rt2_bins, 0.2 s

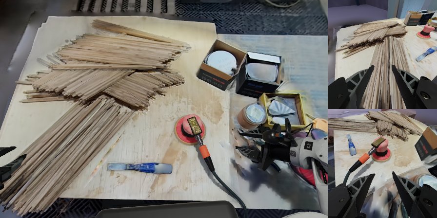R 265 -260 110, 39 58 -71, 84 -54 1, 50. L 261 428 149, 63 -44 -64, -57 -82 0, 50. Camera 102 -2 789, 39 -2 -92, -6 -100 0

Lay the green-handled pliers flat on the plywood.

0 115 87 116 129 129 113 50 128 128 128 128 128 128 99
